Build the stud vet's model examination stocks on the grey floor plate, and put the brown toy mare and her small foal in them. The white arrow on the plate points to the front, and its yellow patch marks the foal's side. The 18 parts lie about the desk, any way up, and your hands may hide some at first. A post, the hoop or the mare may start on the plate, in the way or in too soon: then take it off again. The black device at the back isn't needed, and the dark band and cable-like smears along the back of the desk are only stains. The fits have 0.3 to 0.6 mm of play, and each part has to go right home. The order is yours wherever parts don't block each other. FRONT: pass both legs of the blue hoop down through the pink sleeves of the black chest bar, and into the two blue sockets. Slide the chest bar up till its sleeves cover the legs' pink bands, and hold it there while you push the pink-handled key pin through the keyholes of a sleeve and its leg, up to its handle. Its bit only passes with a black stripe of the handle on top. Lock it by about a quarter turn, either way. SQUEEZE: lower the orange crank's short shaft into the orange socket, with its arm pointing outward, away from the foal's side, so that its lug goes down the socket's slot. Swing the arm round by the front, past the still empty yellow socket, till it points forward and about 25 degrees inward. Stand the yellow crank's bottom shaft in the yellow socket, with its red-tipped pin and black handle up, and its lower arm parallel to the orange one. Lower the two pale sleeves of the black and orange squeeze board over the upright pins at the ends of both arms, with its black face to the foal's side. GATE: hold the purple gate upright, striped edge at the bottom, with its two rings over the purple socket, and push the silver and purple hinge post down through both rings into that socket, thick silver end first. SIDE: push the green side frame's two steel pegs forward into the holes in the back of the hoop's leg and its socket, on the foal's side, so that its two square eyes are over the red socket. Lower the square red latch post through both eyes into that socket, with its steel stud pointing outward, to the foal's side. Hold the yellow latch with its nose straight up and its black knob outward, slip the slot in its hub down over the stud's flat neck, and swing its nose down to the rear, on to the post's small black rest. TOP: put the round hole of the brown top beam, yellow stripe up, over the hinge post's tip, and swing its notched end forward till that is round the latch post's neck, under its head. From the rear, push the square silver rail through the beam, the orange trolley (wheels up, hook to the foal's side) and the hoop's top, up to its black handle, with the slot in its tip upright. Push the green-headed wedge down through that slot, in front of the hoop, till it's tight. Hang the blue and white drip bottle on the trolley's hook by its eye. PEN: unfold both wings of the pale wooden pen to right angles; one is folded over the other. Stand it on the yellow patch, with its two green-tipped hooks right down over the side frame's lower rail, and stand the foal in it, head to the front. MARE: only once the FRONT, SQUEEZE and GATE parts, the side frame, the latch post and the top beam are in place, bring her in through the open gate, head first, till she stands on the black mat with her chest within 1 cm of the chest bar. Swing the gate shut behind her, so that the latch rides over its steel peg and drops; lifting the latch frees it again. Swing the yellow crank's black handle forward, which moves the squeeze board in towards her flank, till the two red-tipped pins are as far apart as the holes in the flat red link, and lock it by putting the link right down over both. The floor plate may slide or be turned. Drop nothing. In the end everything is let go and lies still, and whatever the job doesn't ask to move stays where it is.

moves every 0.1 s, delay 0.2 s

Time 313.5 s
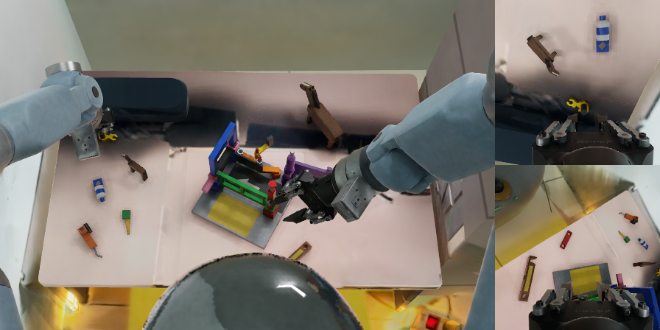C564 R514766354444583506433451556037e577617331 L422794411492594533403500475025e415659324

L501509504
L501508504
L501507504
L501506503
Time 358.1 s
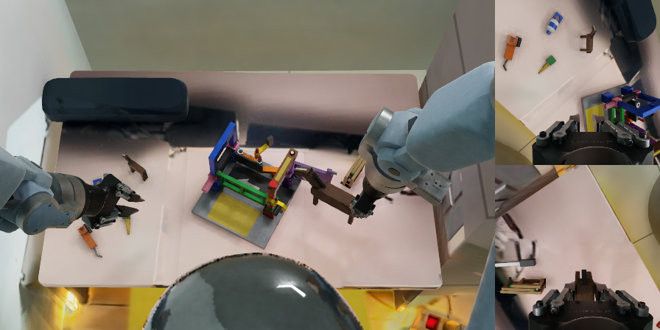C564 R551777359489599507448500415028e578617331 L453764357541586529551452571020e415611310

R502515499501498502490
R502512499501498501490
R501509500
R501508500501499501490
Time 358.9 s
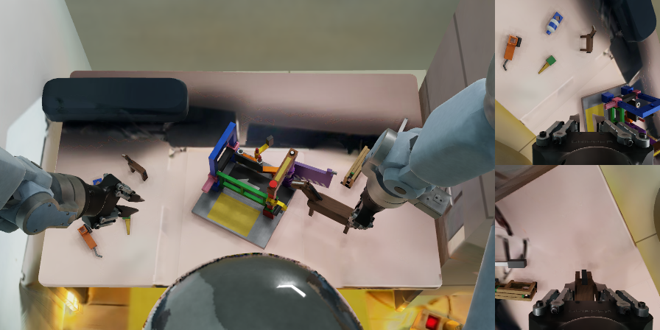C564 R551787358486599508452500412028e579625334 L453764357541586529551452571020e415611310

R500504499
R502502500
hold
hold
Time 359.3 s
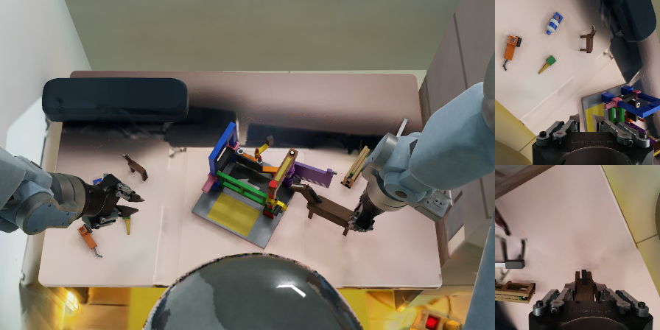C564 R551788358485598508453500412028e579626335 L453764357541586529551452571020e415611310

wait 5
R492502504501500501490
R484504509502499502490
R477503512502499502490
R477501514
R477500514
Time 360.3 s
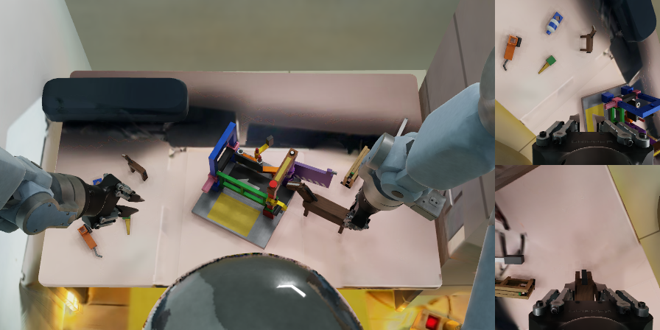C564 R547789360483598510453500412028e578628336 L453764357541586529551452571020e415611310

R476499515
R475499514
R476499514
R476500513
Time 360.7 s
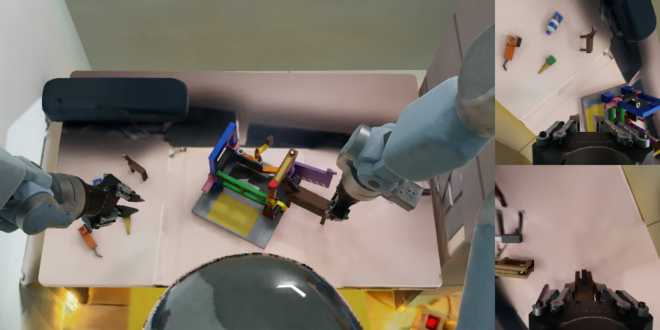C564 R537789366483598510453501412028e572630338 L453764357541586529551452571020e415611310

R476500514
R476499513e498509503
R479499512e502509502
R484499510
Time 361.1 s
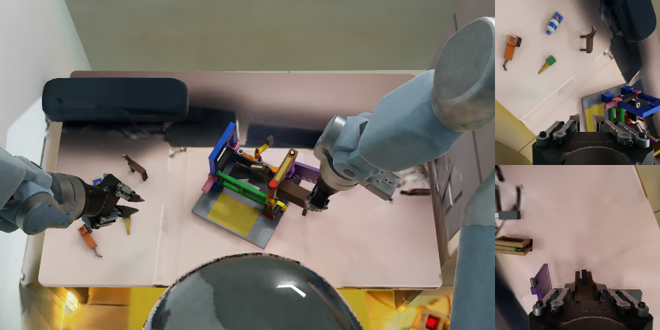C564 R528789370483598510453501412028e569632339 L453764357541586529551452571020e415611310

R488499508
R488499506
R488499505e504507501
R490500505e507508500
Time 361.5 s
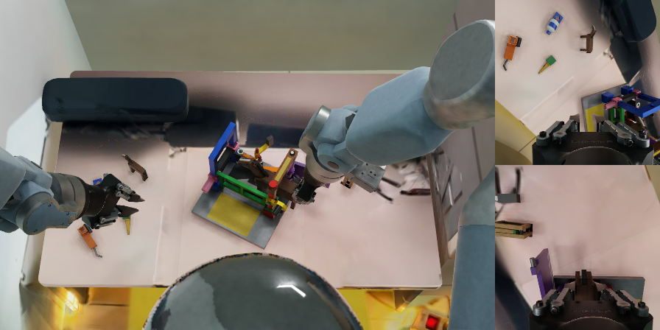C564 R524789373483598510453501412028e569634339 L453764357541586529551452571020e415611310

R491500505
R492499505
R495500503
R496502501e506506500
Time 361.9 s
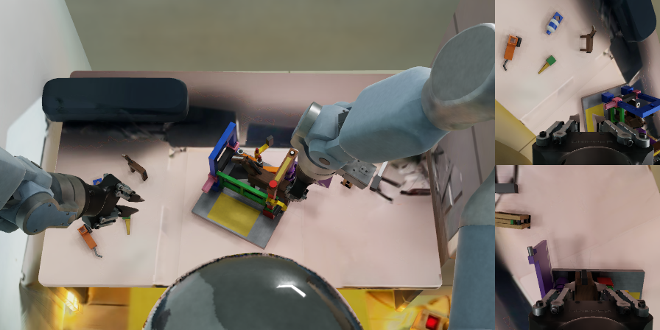C564 R522790374483598510453501412028e570636340 L453764357541586529551452571020e415611310

R497503500e508508500
R498503501
R498502501
R499502500
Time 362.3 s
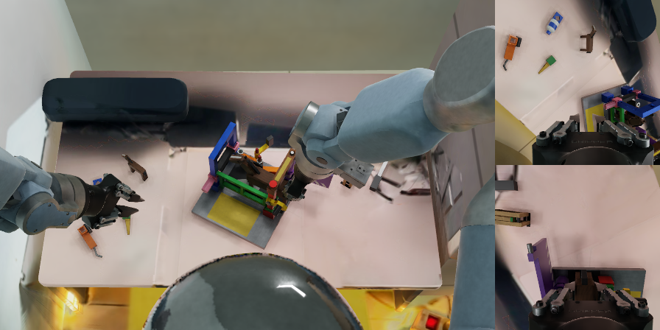C564 R521790374483598510453501412028e571638340 L453764357541586529551452571020e415611310

R499502500
R499502500
R499502500
R499502500
R499502500
R499502500
R499501500
R500500500
R500500500500500500514
R500500500500500500509
R500501500500500500507
hold
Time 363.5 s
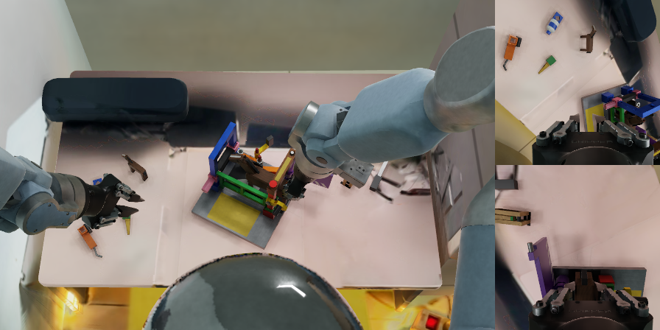C564 R521790374482598510453501412035e572638340 L453764357541586529551452571020e415611310

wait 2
R502486499
R504472497
R503459498500500500489
R501456497500500500489
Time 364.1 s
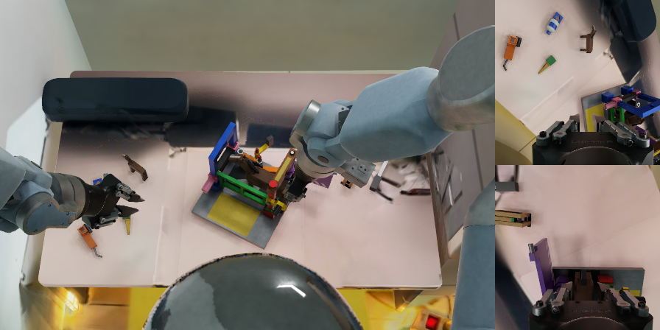C564 R522785374482598510453501412036e573634338 L453764357541586529551452571020e415611310

R497450501501500500492
R495446501
R483460509504499499500
R473476515507499498500
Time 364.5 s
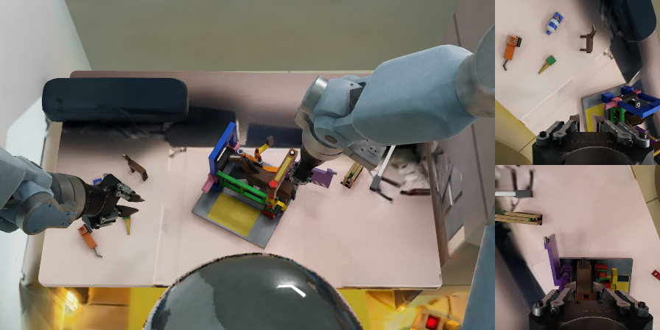C564 R522766374483598510453501412026e575621334 L453764357541586529551452571020e415611310

R471486512506498498500
R475491512506499506500
R477496513506500514500
R485506508504500517500
